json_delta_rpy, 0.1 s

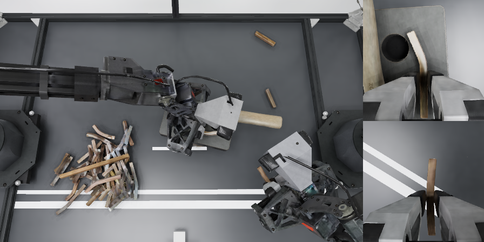R -98 -193 147, 29 18 -94, 54 -84 1, 8. L 26 -54 104, -11 -34 -93, -95 31 0, 8. Camera -131 -13 704, 29 1 -96, 0 -100 -1

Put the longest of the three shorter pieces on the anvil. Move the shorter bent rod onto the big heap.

{"right": {"grip": 0.00}, "left": {"position": {"x": -0.2, "y": 0.1, "z": 1.1}, "grip": 0.00}}
